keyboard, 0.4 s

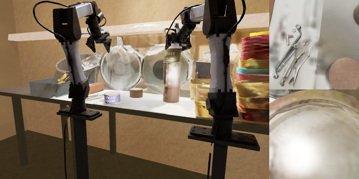R 227 -34 1082, -25 59 76, 97 13 21, 93. L -198 -24 1112, 16 87 47, 94 2 -35, 94. Camera 280, 0 19 98, 100 0 0

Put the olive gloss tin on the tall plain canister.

R> d3 r4 s12 L> d29 f39 s38 i9 q11 l4
